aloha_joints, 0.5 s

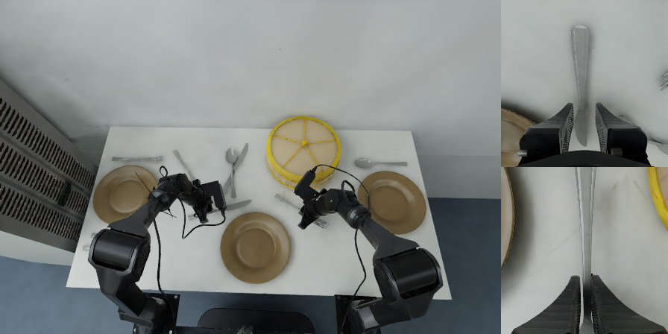R joints 17 98 -50 24 34 -56, 300 -152 55, 16 28 -95, 82 -57 -3, 6. L joints -11 105 -60 -26 45 78, 317 156 42, 4 -30 -95, 96 27 -4, 25. Camera 12 -1 990, 43 2 -90, 1 -100 -2
[-0.198, 1.841, -1.041, -0.447, 0.789, 1.366, 0.25, 0.304, 1.716, -0.868, 0.419, 0.589, -0.982, 0.06]

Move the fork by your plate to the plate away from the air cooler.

[-0.096, 1.529, -0.858, -0.458, 0.764, 1.382, 0.25, 0.230, 1.581, -0.754, 0.274, 0.581, -0.588, 0.00]
